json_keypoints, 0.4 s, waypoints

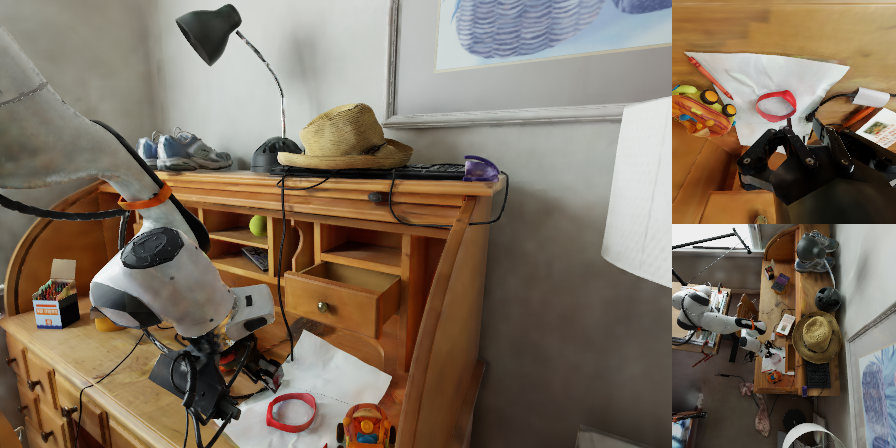R 575 -235 68, 51 7 -86, -10 99 2, 43. Camera 238 -663 464, 77 61 -20, 62 -79 0
{"arm": {"points": [513.3, -243.1, 170.2, 578.2, -266.1, 67.0, 571.7, -203.6, 68.1]}}

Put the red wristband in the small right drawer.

{"arm": {"points": [520.8, -243.1, 155.4, 587.3, -268.0, 53.7, 581.3, -205.7, 53.9]}}
